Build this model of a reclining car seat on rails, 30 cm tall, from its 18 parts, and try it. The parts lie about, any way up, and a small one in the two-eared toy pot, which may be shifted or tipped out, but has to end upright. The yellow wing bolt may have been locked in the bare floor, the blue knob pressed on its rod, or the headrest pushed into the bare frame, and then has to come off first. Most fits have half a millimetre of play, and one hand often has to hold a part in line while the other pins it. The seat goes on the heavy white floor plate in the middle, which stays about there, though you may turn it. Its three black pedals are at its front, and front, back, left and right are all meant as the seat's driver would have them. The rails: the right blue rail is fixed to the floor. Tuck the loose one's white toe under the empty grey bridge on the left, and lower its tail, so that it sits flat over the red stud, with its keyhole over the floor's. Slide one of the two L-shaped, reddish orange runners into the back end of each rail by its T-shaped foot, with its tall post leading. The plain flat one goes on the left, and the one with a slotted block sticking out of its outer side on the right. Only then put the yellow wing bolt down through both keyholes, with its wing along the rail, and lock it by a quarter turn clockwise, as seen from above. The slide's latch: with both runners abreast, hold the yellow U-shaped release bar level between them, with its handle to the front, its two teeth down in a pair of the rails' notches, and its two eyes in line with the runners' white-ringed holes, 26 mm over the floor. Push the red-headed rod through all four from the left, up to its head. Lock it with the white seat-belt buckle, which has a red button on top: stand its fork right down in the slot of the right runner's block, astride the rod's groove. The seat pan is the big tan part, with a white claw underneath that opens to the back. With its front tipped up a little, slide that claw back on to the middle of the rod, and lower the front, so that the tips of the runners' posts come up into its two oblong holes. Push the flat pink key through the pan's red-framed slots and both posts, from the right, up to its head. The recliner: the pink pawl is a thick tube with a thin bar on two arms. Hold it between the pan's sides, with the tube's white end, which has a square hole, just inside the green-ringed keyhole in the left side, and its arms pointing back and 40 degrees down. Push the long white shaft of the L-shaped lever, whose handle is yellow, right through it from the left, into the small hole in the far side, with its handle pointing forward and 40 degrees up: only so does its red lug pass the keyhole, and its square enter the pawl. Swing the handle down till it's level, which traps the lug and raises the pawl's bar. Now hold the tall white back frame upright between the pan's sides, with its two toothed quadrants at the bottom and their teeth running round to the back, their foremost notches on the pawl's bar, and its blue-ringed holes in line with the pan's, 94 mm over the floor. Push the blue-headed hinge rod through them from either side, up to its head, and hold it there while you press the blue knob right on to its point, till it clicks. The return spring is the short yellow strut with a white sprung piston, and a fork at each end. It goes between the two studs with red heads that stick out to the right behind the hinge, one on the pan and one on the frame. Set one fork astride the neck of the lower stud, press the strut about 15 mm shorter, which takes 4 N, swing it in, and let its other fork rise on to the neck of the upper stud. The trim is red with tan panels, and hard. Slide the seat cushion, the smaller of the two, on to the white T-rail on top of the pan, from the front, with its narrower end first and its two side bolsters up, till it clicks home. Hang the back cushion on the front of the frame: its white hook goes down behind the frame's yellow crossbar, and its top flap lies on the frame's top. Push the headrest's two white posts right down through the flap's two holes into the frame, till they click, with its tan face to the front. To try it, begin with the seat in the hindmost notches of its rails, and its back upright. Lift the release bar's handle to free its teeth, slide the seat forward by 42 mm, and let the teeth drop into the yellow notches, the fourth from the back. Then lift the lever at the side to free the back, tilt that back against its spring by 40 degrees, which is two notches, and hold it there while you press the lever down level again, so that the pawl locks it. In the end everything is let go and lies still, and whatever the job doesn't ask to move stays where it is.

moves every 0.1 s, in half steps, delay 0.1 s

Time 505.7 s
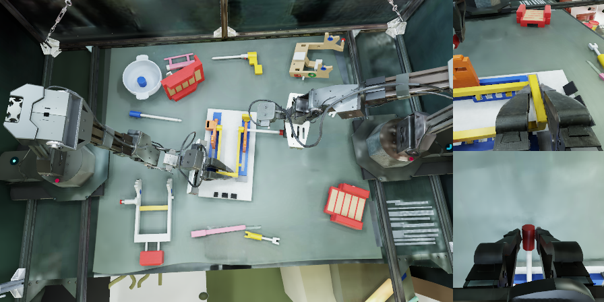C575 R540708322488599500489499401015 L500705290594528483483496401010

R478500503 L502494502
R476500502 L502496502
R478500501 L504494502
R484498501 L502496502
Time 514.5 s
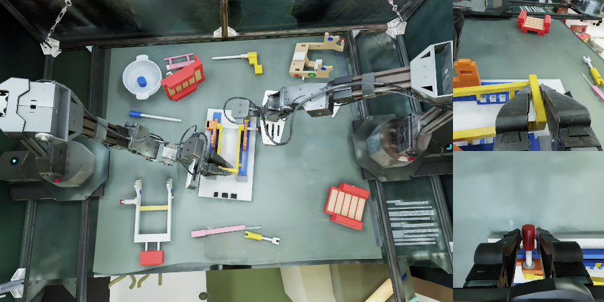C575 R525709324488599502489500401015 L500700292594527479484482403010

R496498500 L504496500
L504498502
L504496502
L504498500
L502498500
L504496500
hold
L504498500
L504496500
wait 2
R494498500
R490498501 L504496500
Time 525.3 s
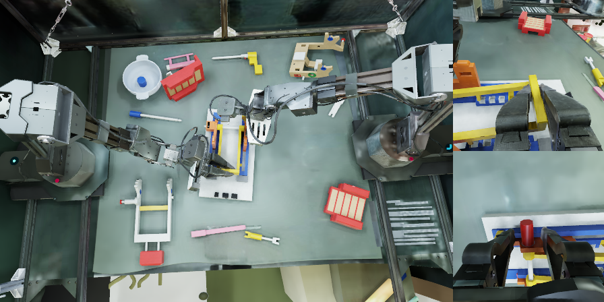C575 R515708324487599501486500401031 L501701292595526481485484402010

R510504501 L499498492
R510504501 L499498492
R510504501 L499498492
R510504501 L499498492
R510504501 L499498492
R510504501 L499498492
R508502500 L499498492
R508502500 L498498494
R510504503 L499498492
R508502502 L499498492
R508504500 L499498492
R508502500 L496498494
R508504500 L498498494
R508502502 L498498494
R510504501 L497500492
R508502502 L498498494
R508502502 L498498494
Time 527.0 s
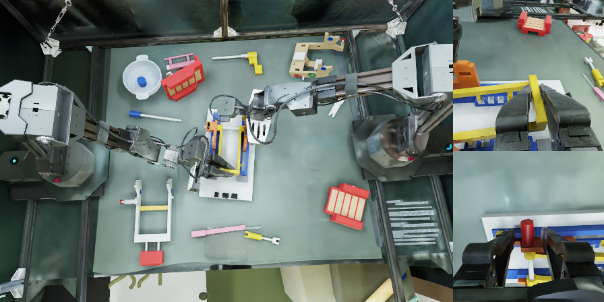C575 R516708324487599501486500401031 L501701291595526481485484402010

R508504500 L498498496
R508504500 L498498496
R508504500 L498498496
R508502500 L498498496
R508502502 L498498496
R508504500 L498498496
R508504500 L498498494
R508504500 L498498496
R506502502 L498498496
R506502502
R508504500
R506502502
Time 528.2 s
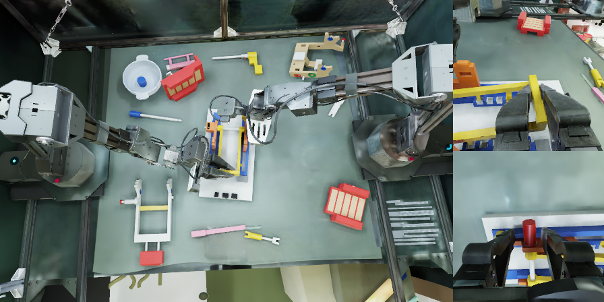C575 R516708324487599501486500401031 L501700291595526481485484402010

R506502502
R508504500
R508504500
R508504499 L498506498504500500490
R508502497 L496512500508500499490
R510492497 L496518498512502499490
R510482495 L496522498514502499490
R510474499 L496522498512500501490
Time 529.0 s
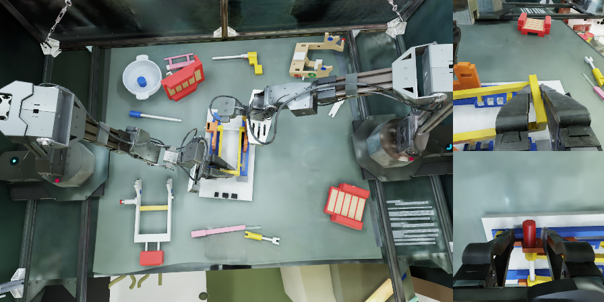C575 R516707324488599501486500401031 L501701291595526482484489402010

R504468498 L496520500510500501490
R502470498 L496520500508500502490
R502474498 L496520498506502502490
R502478500 L496524498508502502490
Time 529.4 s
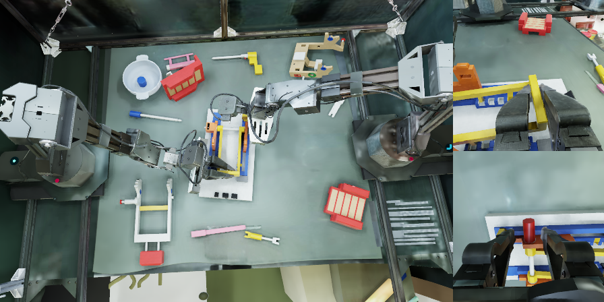C575 R517704324489599501487500401031 L501701291595525483485492401010

R502478498 L496524500508502502490
R502476500 L496526498510502505490
R502478498 L496528498510502505490
R502484498 L494528498508502504490
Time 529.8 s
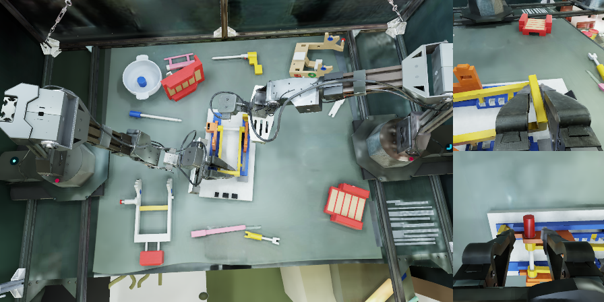C575 R517701324489599501487500401031 L502701291596524484485495401010

R500490498 L496526498506502504490
R502492498 L494528498504502506490
R502492500 L494528498504502506490
R502494500 L494528498504502506490
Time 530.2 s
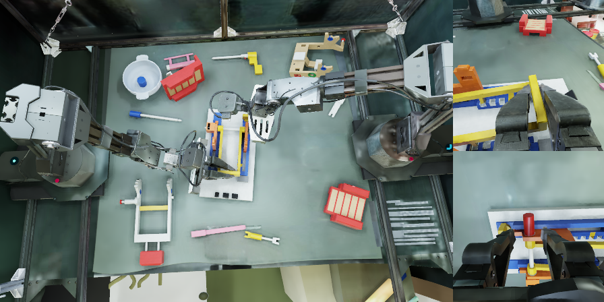C575 R517700324489599501487500401031 L502701291596524484485495401010

R502494498 L494528498504502506490
R502494500 L494528498503502508490
R502494498 L494528498503502508490
R502494500 L494526498504502506490
R502494500 L494528500504502506490
R502494500 L496526498504502506490
R500494500 L496526498504502506490
L494528500504502506490
L494528498504502506490
L494528498503502508490
L494528498505502508490
L494528498504502506490
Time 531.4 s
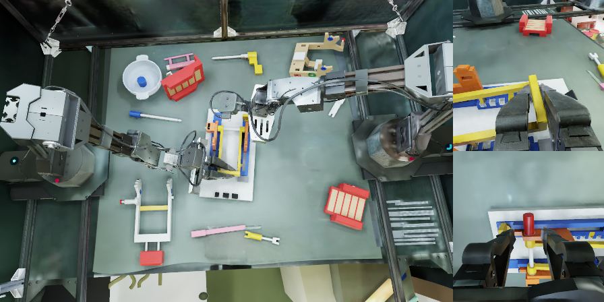C575 R517700324489599501487500401031 L502701291596524484485496401010

L494526498504502506490
L494526498504502506490
L494528498503502508490
L496526498504502506490
L494520498500502508490
L492514501494502508490
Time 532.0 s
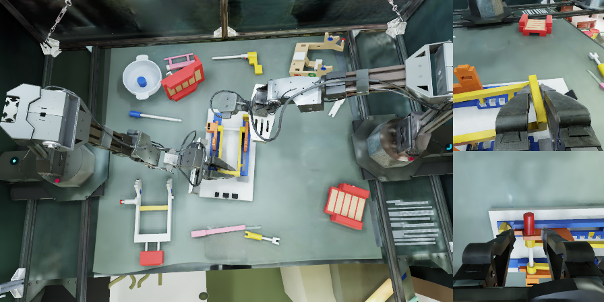C575 R517700324489599502487500401031 L502701291596524484485496401010

L492506500488502507490
L494494504486500505490
L494498506490498503490
L492504503496500504490
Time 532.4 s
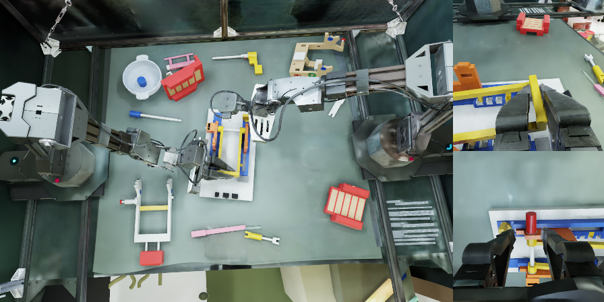C575 R517699324488599502487500401031 L501700290595525481483489402010

L494510508
L494514508502498504490
L496514508504498502490
L496520508508498502490
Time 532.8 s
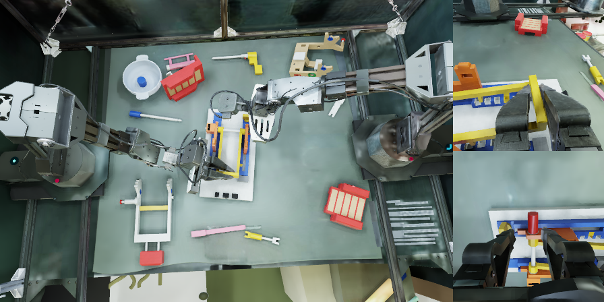C575 R517699324488599502487500401031 L501700290595525481483489402010

L496522506510498503490
L494528504510498503490
L494528504510498503490
L496526504510498503490
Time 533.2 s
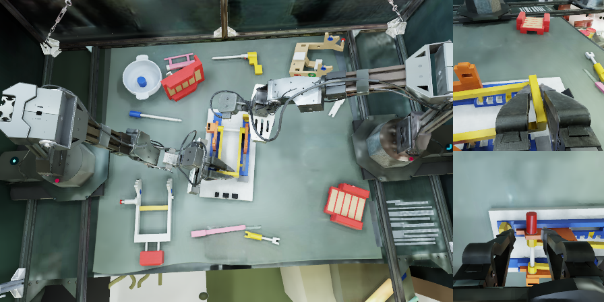C575 R517699324488599502487500401031 L501702290595525483484494402010

L494524504506500502490
L494520502
L494518502
L494518502
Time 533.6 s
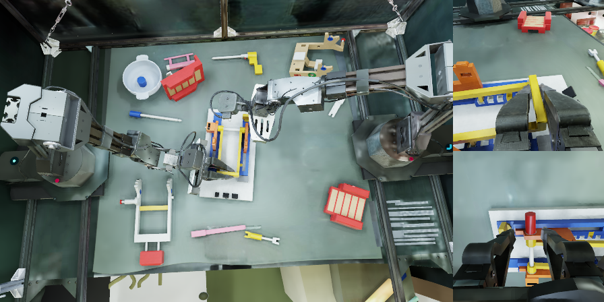C575 R517699324488599502487500401031 L501702290595525484484496401010

L494520502
L494516502
L496512502
L496510502
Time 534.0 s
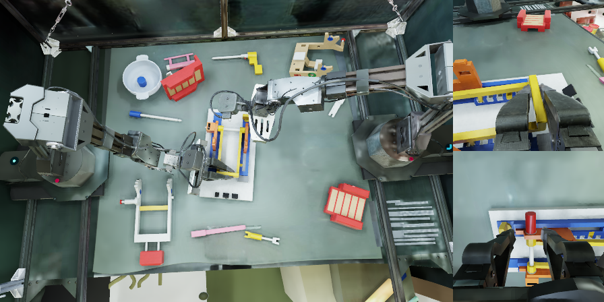C575 R517699324488599502487500401031 L501703290595526483483497401010

L496510502
L496508502
L496510502
L496510502
L496510502
L496510502
L496510502
L496508502
L496510502
L496508502500498504516
L496506502500498504516
L496506502500500504513
L498504504
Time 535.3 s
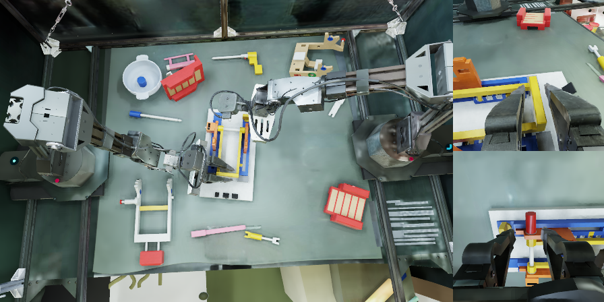C575 R517699324488599502487500401031 L501704290595527483483497401025

L500500504
L498500506
L500500506
L500500508
L500500508
L500500508
L500500506
L500500508
L500500508
L500500508
L500500506
L500500506
L500500504
L500500506
R505496508500506500530 L492494507
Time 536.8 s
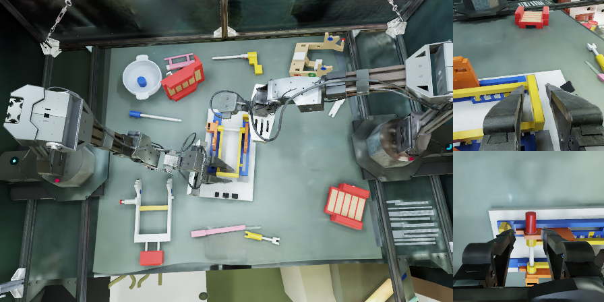C575 R517699324488599502487500401031 L500704289595527482482497402025

R513492517498512498530 L484488507
R528486536496524496518 L469474508
R541482551492536496500 L461464512500500500500
R552480559492542496500 L483452515502500504500
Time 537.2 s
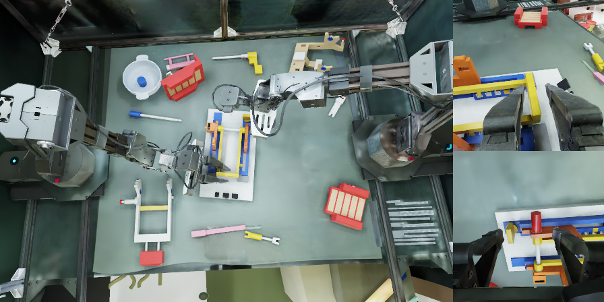C575 R519696329489599501476499403061 L496701289594527482482498402025

R561482558490542493500 L509446521501498508500
R559484548491538491500 L532442526503494510500
R556488540491536491500 L552434531505492510500
R546492529492530494500 L552440531505492508500
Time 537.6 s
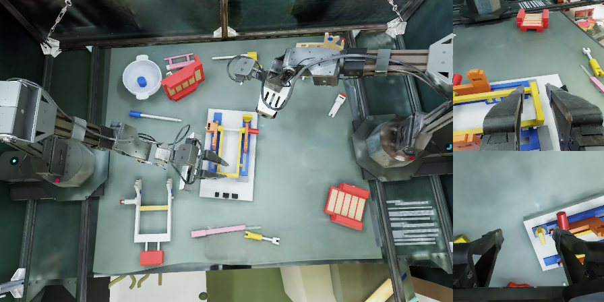C575 R528691338491600499454495411061 L499693292592535484483499401025

R546494527492530494500 L558446540507490508500
R550496527492530494500 L563452548507486510500
R549498525492528494500 L559456548507486508500
R547502523492528494500 L561458556507484510500
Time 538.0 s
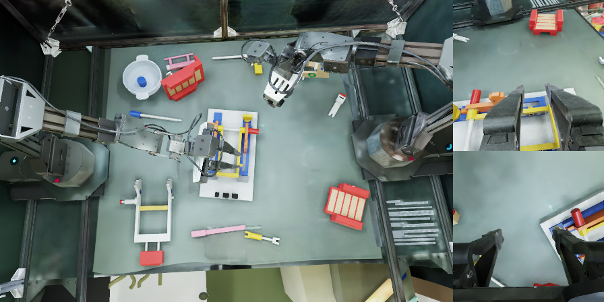C575 R534688344492600498440493421061 L507687298590543491489503401025

R549506521492530494500 L562458558507482510500
R547508519492528494500 L560464560505482510500
R549508519492530494500 L554468564505482514500
R549508517490532493500 L554462567507480514500
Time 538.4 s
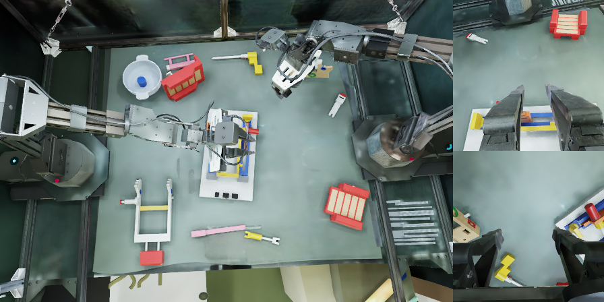C575 R541687348492600496427492432061 L516681307587550501497507400025

R547510517490528493500 L548460565505480514500
R549510515490530493500 L544454567505480514500
R553510515490532493500 L538452568505478516500
R545510511492528494500 L532454560503482512500
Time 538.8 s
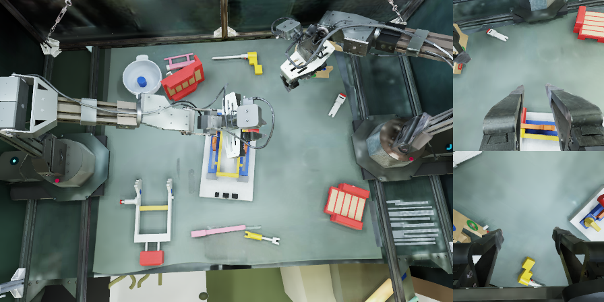C575 R548687352493600494416490447061 L523676318580559513508511401025

R551510511490532493500 L525456552503484508500
R558512510488536493500 L519462543502486506500
R565512510488542493500 L514470531502490502500
R566510508488544493500 L511478519
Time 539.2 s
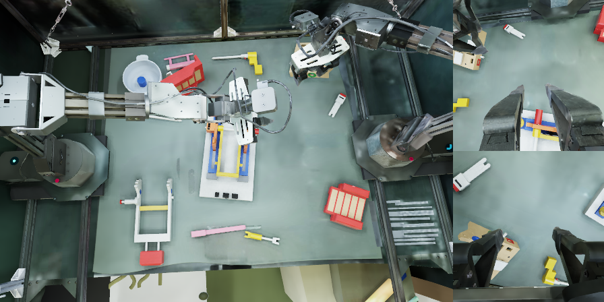C575 R556686355492599492406490466061 L525671324575564520514514402025

R562510504486542493500 L509484513
R562512502486542495500 L509486511
R562512500486542495500 L507484510
R560512496486544495500 L507484508
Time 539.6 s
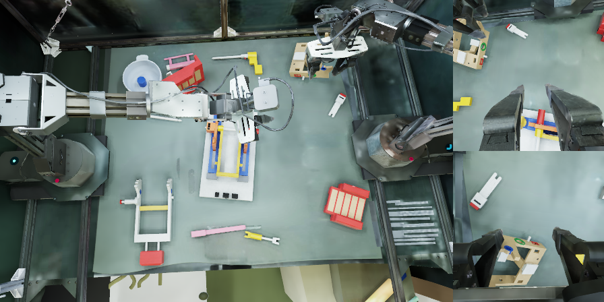C575 R566686357491599489401490492061 L525671324574564520514514402025

R559514492484544493500 L507484508
R557514490484542493500 L509482511
R555514487484542495500 L507482508
R555514487484542495500 L505486508
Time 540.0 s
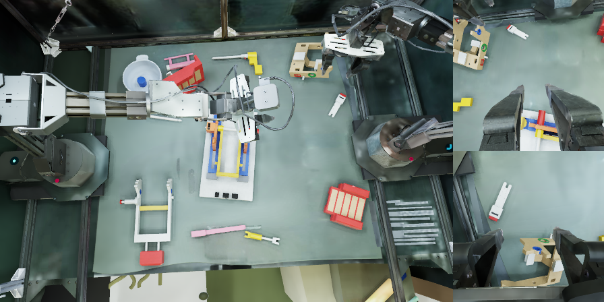C575 R574686357489598487402491518061 L525671324575563520515514402025

R551514485484542495500 L505490508
R549516481484542497500 L506490506
R547514479484542497500 L506488506
R548516477482544497500 L506490506
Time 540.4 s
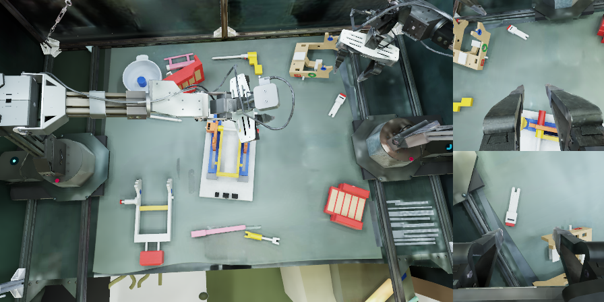C575 R582686356485598485410493543061 L525671325575563520515514402025

R544520477482542497500 L506490506
R540522476482540497500 L506490506
R527546480484530497500 L506490506
R519570485486522499500 L506488506
